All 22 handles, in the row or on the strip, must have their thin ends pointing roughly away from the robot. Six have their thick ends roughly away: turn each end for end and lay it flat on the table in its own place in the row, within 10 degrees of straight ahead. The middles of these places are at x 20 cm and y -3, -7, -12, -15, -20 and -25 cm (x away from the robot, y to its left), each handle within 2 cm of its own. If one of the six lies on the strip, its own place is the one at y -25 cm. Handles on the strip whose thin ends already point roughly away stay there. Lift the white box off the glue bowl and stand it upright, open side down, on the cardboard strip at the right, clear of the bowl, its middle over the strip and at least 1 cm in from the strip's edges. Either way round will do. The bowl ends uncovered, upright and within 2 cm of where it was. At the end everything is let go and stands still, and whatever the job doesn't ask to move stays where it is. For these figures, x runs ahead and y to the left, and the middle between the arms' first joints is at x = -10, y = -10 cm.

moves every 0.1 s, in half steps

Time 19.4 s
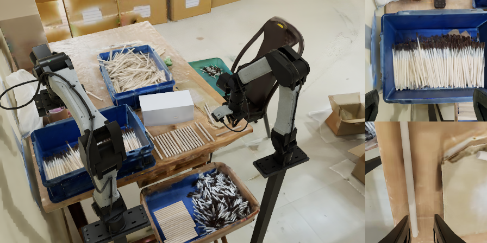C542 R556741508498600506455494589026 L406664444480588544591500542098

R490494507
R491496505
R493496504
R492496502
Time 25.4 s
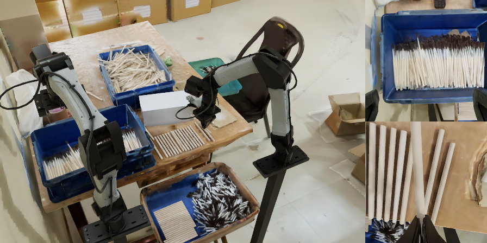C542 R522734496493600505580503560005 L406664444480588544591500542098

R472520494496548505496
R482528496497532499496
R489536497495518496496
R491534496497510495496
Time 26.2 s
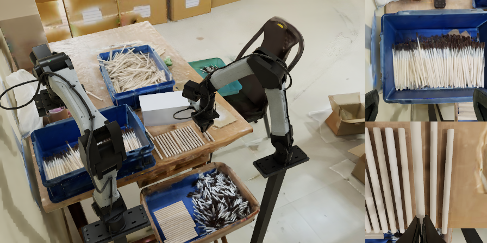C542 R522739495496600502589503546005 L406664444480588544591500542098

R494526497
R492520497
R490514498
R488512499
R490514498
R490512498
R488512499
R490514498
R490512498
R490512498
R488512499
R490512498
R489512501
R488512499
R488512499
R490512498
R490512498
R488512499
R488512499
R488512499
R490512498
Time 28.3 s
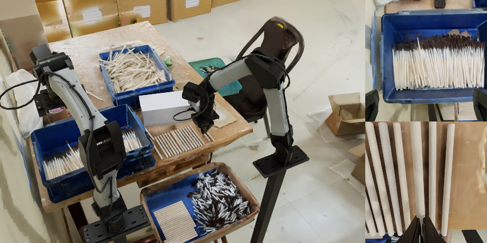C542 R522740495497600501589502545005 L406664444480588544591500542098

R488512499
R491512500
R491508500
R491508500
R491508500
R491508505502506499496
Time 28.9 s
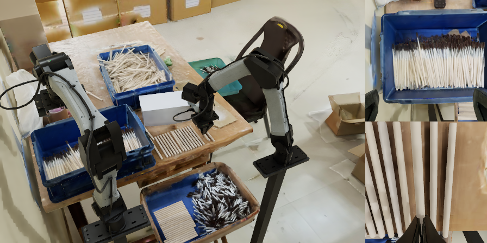C542 R522741495497600501589502545005 L406664444480588544591500542098

R490508507502510499496
R490508507502510499496
R492506506502508499496
R494506506
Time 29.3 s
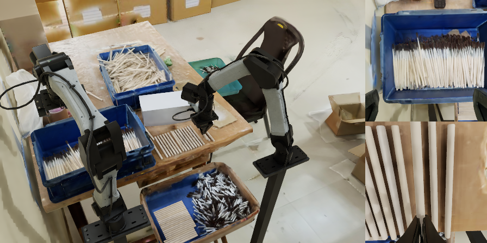C542 R521741495497600501591502542005 L406664444480588544591500542098

R494506506
R494506506
R496508505
R497508504
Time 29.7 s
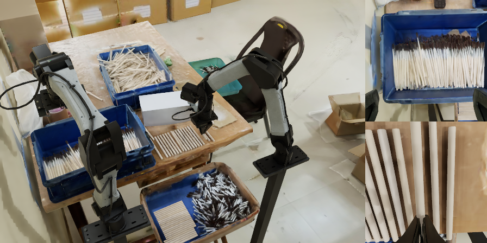C542 R521741495497600501591502541005 L406664444480588544591500542098

R499506503
hold
hold
hold
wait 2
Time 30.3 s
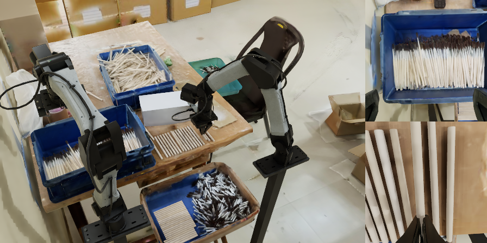C542 R521742496498600501591502540005 L406664444480588544591500542098

hold
hold
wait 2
R499504494499496498496
R500508491498492496496
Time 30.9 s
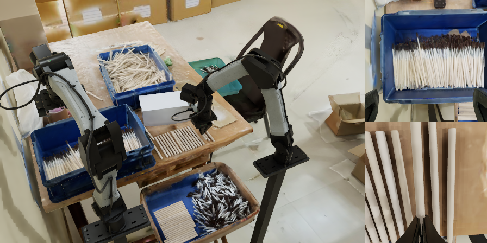C542 R520742495498600502591501541005 L406664444480588544591500542098

R499508489498490496496
R504510491498492496496
R506512494498494496496
R509514495497496495496
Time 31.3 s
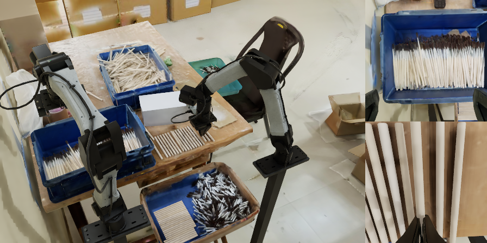C542 R520744494499600501590500543005 L406664444480588544591500542098

R511518494496496493496
R512518493496496493496
R511516494496496493496
R511516494497496495496
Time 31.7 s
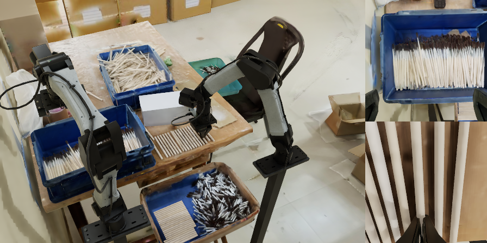C542 R521746494502600499590498543005 L406664444480588544591500542098

R511516494496496493496
R512518493496496493496
R500500500500500500496
hold
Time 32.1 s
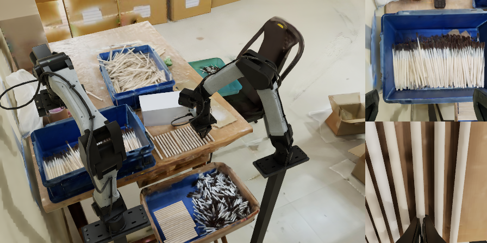C542 R521746494503600499590498543005 L406664444480588544591500542098

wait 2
R505500502
R511500503
R515498503
R518498504
R522498504
R522498502
R522498502
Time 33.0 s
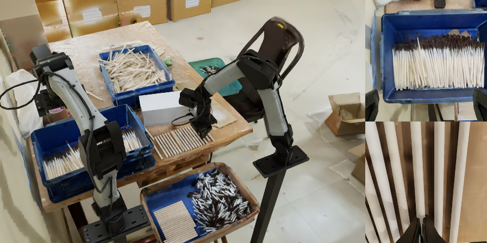C542 R521746494502600499590499543005 L406664444480588544591500542098

R522498502
R522498502
R522498502
R519498501
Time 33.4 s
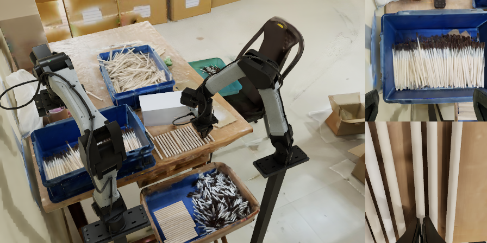C542 R523746494502600499590499543005 L406664444480588544591500542098

R512498498
R507498496
R505498497
R503498496
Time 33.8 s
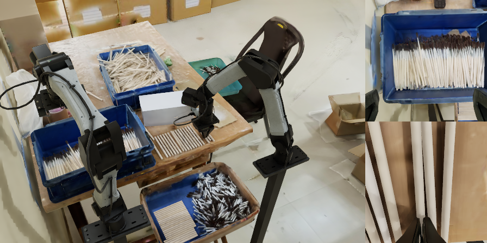C542 R524746495502600500590498544005 L406664444480588544591500542098

R503498496
R503498496
R503498496
R503498496
R503498496
hold
R501498497499500498514 L512510523500504500460
R499498498499500498505 L523522544498508501460
L533532566498510501460
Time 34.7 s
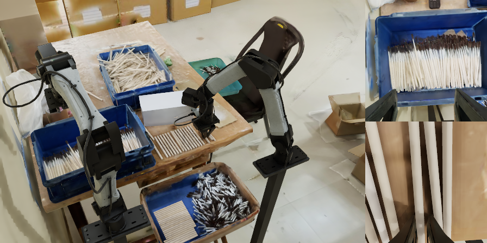C542 R524746494503600500590497544011 L410665447482588545593500537056

R496498500 L530540574496506500460
R494498501 L523542578498502501460
R494498501 L510530558499498503468
R487482505502500508500 L512530557499496503483
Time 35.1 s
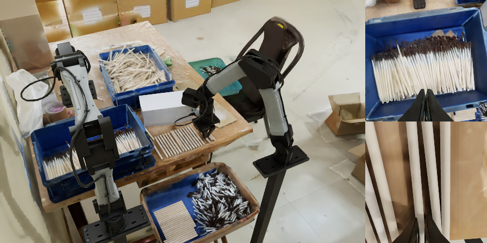C542 R525746494504600499590497544009 L416671458486589544595500531002

R481466508507500512500 L516528564502498504500
R474452511508500516500 L524536576499500503500
R478456509507500514500 L517532559
R480456508507500514500 L516532560499498503500
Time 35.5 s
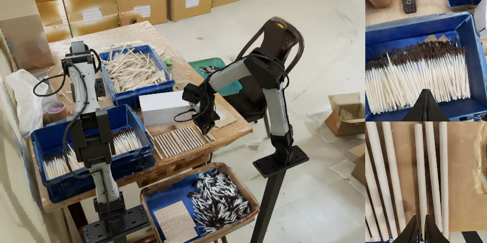C542 R523741495499600502590500544009 L421676467487589543596500528000

R478454509507500517500 L517532563500498504500
R474442511510500519500 L526538575500502504500
R478452509508500519500 L518530560
R483464518510502519500 L517526561502500504500
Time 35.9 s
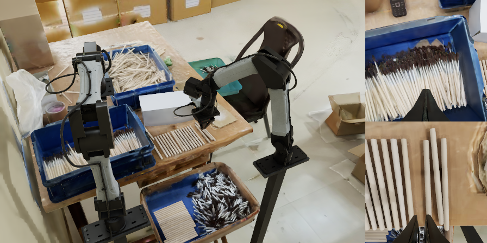C542 R521734496491599507590505544009 L426682476488590542597501525000

R487478527514504522500 L519522567504500503500
R489482535518506526500 L526526579502502504500
R484482533518504525500 L519518567
R473472548519506528491 L518518565505500504500
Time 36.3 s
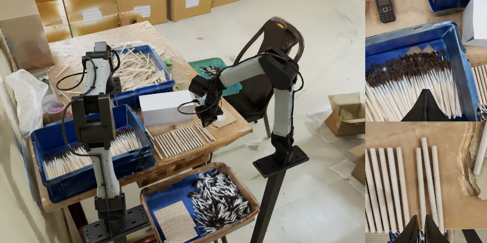C542 R523733499485598512590509542005 L431687485489591541598502522000

R469468562523506531491 L520516568505500504500
R475466572525508534500 L527522581505502504500
R476470558521506527500 L522520568
R470466559522504529500 L522524563502502504500
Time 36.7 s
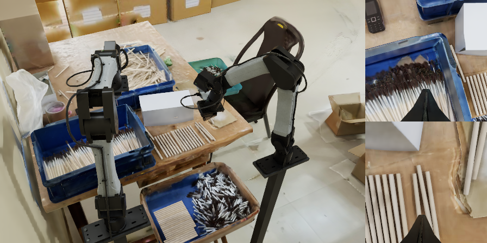C542 R522731507476595521591515538000 L436691495490591541598502518000

R466464563525504530500 L521522566502502504500
R469462570527506533500 L529524580503504505500
R473464560522506529500 L524524562
R467460562525506530500 L522530559500502504500
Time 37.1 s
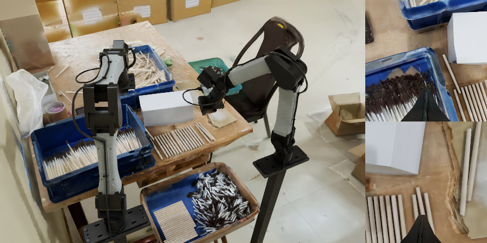C542 R522729514468590530591520536000 L441695505491591542599503515000

R463458567527506533500 L521532561502502504500
R465456575529510534500 L527536576502504504500
R467458562525508530500 L521534557
R464454564526508532500 L519544553499504503500
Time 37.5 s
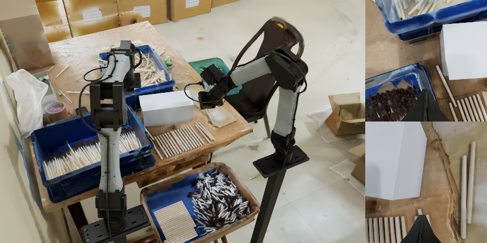C542 R520726521462584539590526534000 L445701514492591542599503512000

R464456569527510533500 L515550551499504503500
R467456574528512535500 L517556563500504504500
R470464563524510528500 L516550552
R467468562524510528500 L513550541500506504500
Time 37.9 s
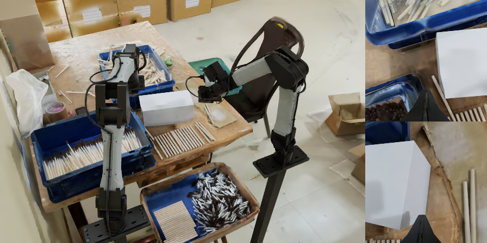C542 R518722529455575549589532533000 L448709521493591541599503510000

R467474558521510527500 L506544533500506504500
R472480558521512527500 L502538533502506504500
R473480552520512526500 L503540532502506504500
R474478545518510525500 L502536526500506504500
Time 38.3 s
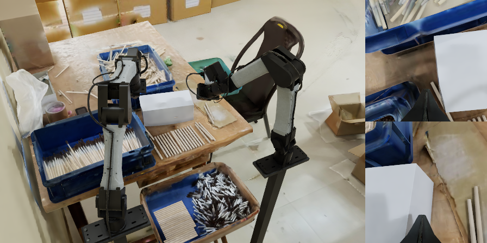C542 R516721535452567556588536531000 L449714524493591540600504508000

R475478543518510525500 L503530523501506502500
R478478539518512525500 L504526520501508502500
R480482535517512523500 L503524519501508502500
R482482534517512523500 L503524519501508502500
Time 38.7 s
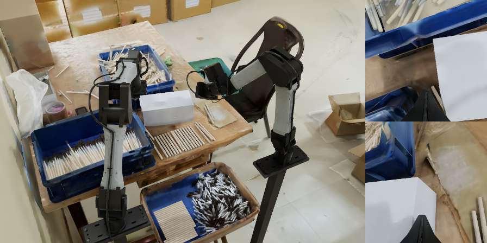C542 R515720538451561562587540529000 L449717526493591541600505505000

R481480533519512524500 L503528519499508503500
R480480531518510522500 L503526519501506502500
R481482524515506519500 L503520514
R482480521511504517500 L501516511
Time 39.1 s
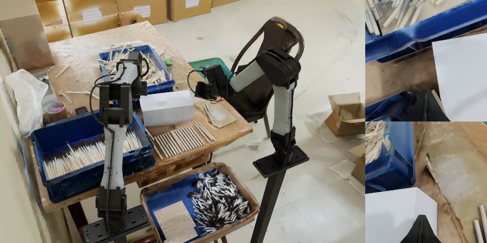C542 R515719541451555567586543528000 L449719527493591541600506503000

R483482516509502513500 L502514508
R484486513507502512500 L503516505
R484488513506500511500 L502516504
R485490510506500511500 L502516504
R485490510506500511500 L502516504
R482490509506500511500 L502516504
R485490510506500511500 L502516504
R485492510505500509500 L502516504
R485492510505500509500 L502516504
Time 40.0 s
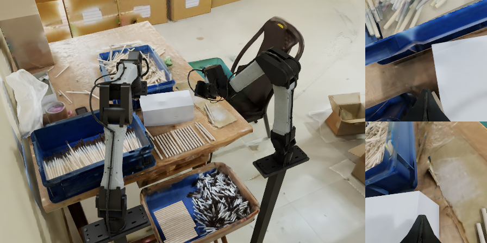C542 R514718542450554568586544527000 L449719528493591542600506503000

R485492510505500509500 L502516504
R485492510505500509500 L501512502
R485492510505500509500 L502506504
R485492510505500509500 L501504502
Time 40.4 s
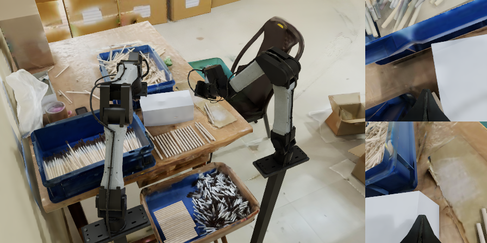C542 R514719542450554568585544527000 L449720528493591541600506503000

R485492510505500509500 L501504502
R487490509505500509500 L501504502
R489488508506500508500 L501504502
R489486506506500506500 L501504502
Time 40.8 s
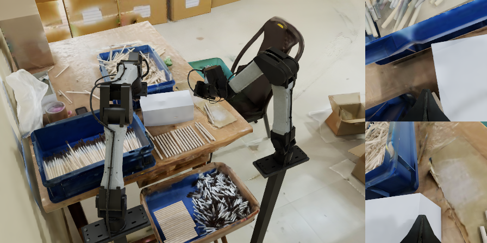C542 R513719543450552569585546528000 L449720528493591541600506503000

R493488504 L501504502
R496492505 L501504502
R497494504 L501504502
R497494504
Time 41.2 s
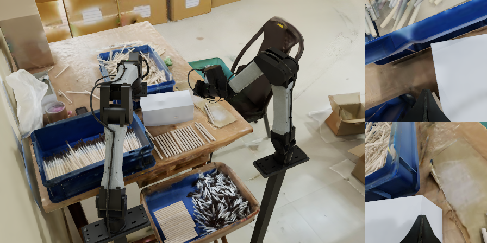C542 R513718543449551569584546528000 L449721528494591541600506502000

R497494504
R497494504
R496494502
R496496502
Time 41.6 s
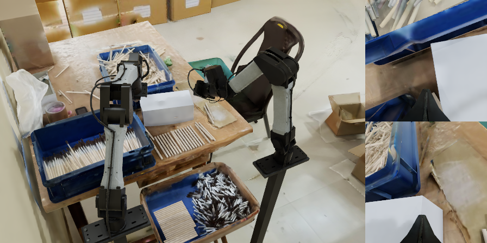C542 R513718543449551569584546528000 L449721528494591541600506502000

R496496502
hold
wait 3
R499518498496500497500 L502514499496500500500
R498534496494500494500 L504524498494502501500
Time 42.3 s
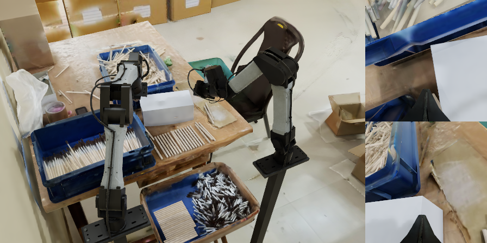C542 R513719543449551569584546528000 L449721529494591541600506502000

R500538496493500495500 L504530495493502499500
R499536494493500495500 L503536489489500501500
R499526494495500496500 L503534489489500501500
R497522495 L503534489489500501500
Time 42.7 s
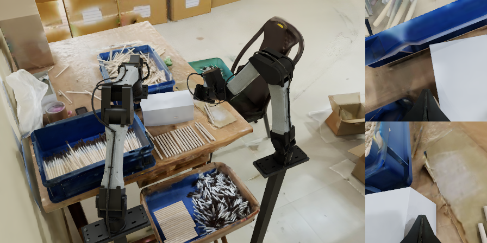C542 R514725543452555568586544525000 L449725529494592539600506502000

R498516496498500496500 L502526487491500500500
R497516495496498497500 L502522487493500499500
R497516495 L501520488493500499500
R498518492495498496500 L501524488491500500500
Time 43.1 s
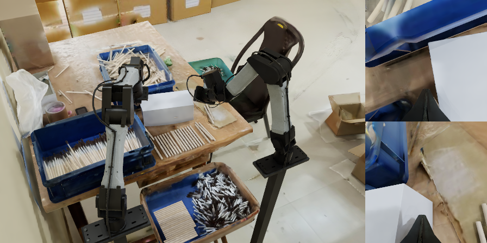C542 R514727543453557567587543525000 L450727529494592538600506502000

R496514493 L500524487491500500500
R496512493 L500524487491500500500
R499514494 L500518487494500501500
R497512495 L501514488494500501500
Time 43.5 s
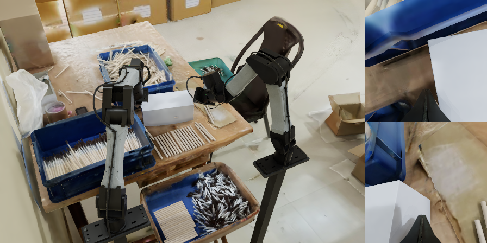C542 R514729542453558567587543524000 L450729528494593536600506501000

R497508495 L501514488494500501500
R497504495 L500514487494500501500
R497502495 L501514488494500501500
R497502495 L501514488494500501500
R497502495 L501514488494500501500
R497502495 L501514488494500501500
R497502495 L501514488494500501500
R497502495 L501512488
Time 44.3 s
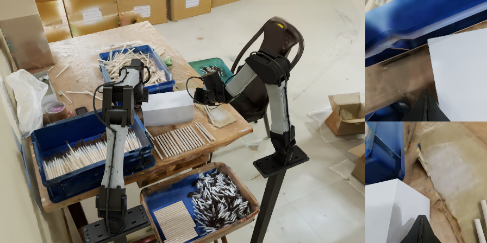C542 R514730542453558566587543524000 L450730528494593536600506501000

R497502495 L501510488
R498502496 L500508491
L498506492
L499506494
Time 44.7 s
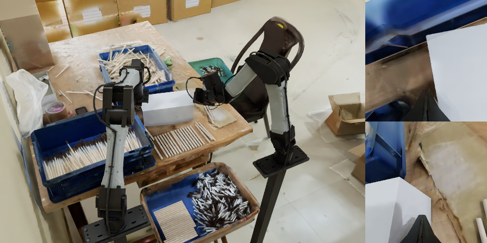C542 R514730542453558566587543525000 L450730528494594535600506501000

L499506494
L499506494
L499506494
L499506494
L499506494
L499506494
L500504496
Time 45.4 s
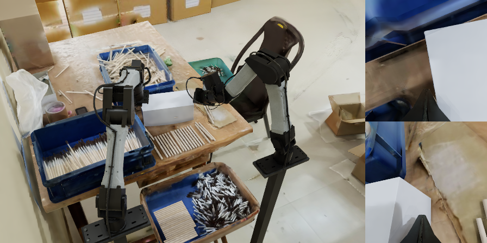C542 R514730542453558566587543525000 L450731527494594534600506501000

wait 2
R485500485499494498500 L509496500501506488500
R469500471499490498500 L521492500504512478500
R463500465499488498500 L534492500506520468500
R464500467499488498500 L547490500508524460500
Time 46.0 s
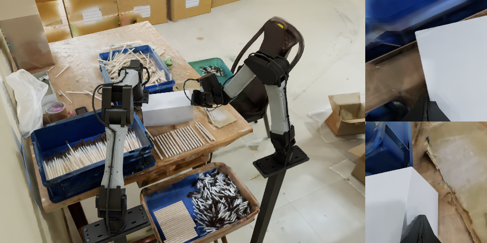C542 R511730539452559565587542527000 L452731527501594535600500497000

R474498476498490501500 L549492499507520467500
R469498471498488501500 L551496498505518475500
R467496472499488503500 L544500497501516481500
R466494475497486504500 L541500496500514482500
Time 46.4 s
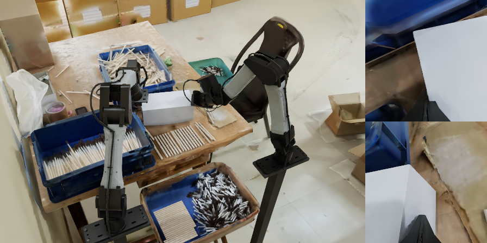C542 R511730538454559566588540526000 L452730527507593537600495495000

R466480477497480504500 L543486491500510482500
R462466479498476505500 L546470485501506481500
R459440487497468506500 L549442477500500479500
R456410498499462507500 L551414468501494477500
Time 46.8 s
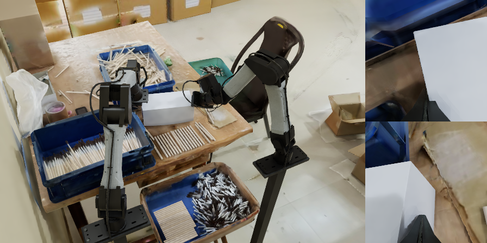C542 R511731538453563562588537529000 L453729526508593537600493496000

R454386504499458512500 L553392463503488476500
R452368507504456516500 L553374463508486476500
R453368505507458517500 L556372464512486476500
R457378500506458515500 L563384465514486475500
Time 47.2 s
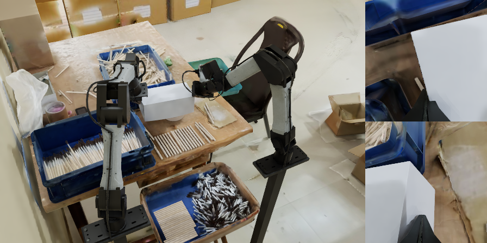C542 R509720541445564554583539540000 L453718521508592538599488507000

R462394493505462513500 L565406465514490475500
R467404488505464513500 L568418471514494475500
R467418485505472513500 L562432485514500479500
R470428486507478514500 L557438501515504481500
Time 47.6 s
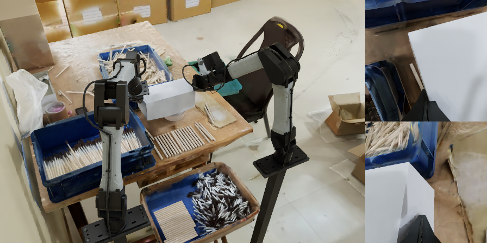C542 R509715541440565547579539547000 L455713515509592538598484515000

R468434487507482514500 L552444509516506483500
R469436489508484516500 L552446509517508484500
R469434489508486516500 L552446509517508484500
R469432492509486518500 L550444510517510484500
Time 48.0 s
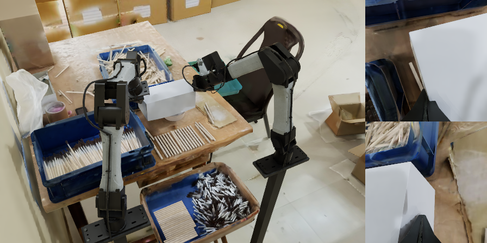C542 R509715540440566545579538548000 L456713515509592537597484516000

R467432493509486518500 L549442512517510484500
R467430493509486518500 L549440512518510486500
R467430493509486518500 L549440512518510483500
R467430493509486518500 L549440512518510483500
R467430493510486519500 L549440512517510484500
R467430493510486519500 L549440512518510486500
R469434492508488519500 L549440512518510486500
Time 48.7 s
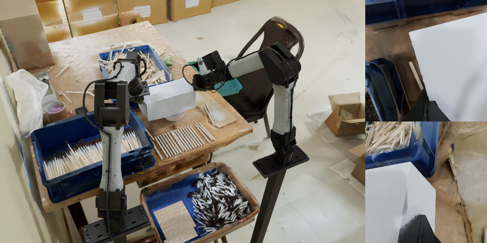C542 R509714541440566546579538548000 L456713515509592537597484516000

R469440492508488519500 L550440514519510485500
R469442492507488517500 L550440514519510485500
R469444492507488517500 L550440514519510485500
R469444492507488517500 L550440514519510485500
R469444492507488517500 L550440514519510485500
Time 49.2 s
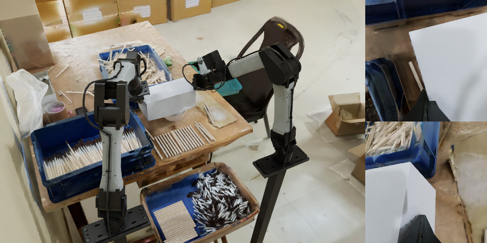C542 R509713541440565546579538549000 L456712515509592538597483517000

R469444492507488517500 L549446515518510486500
R469446492507488517500 L549454515515512485500
R470448491507488517500 L549458515515512485500
R470448491507488517500 L549458515515512485500
R475450491506484515500 L572460521519514481500
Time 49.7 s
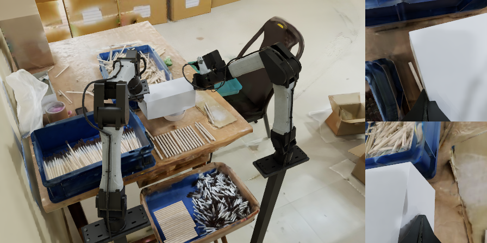C542 R509713541439565546578539549000 L456711515509592539597483517000

R481454490504480516500 L595464527523518474500
R494456494504476516500 L621464536529520469500
R504458495502474517500 L641458543532520463500
R502458490502472517500 L644448546534522462500
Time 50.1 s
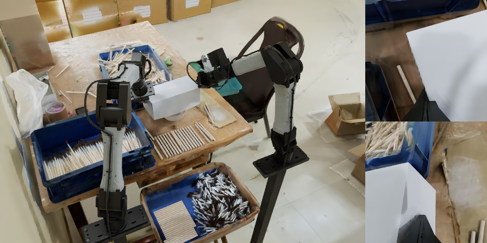C542 R514713545439565545578538550000 L462713517512590542597480516000

R506462490499470516500 L652440553537522458500
R489468479498472517500 L633442545531522461500
R496474480495470516500 L643442549534524457500
R486474473494470514500 L634446544532524458500
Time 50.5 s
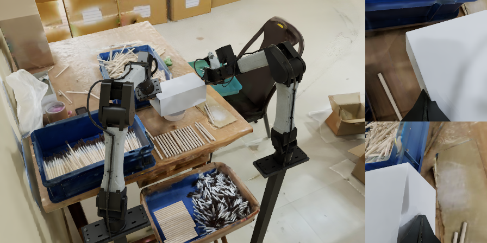C542 R521712549437564544576539551000 L470711520516586549595474514000

R502478483494468514500 L653450546532526454500
R487476475494470514500 L638456538528526458500
R496476484495468516500 L650458541527526456500
R505480488492468515500 L661466539527526456500
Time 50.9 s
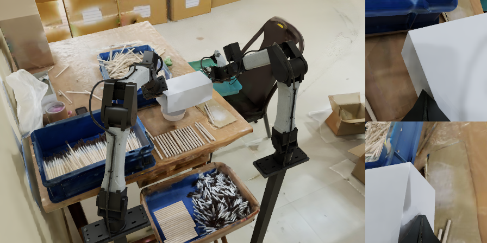C542 R529711552437564543575539553000 L478710524523581554593466512000

R493482483492468515500 L649468534524526460500
R497488486491468516500 L654464534526528459500
R500500487488466515500 L656458538529526457500
R491506478485468515500 L642450538530526459500
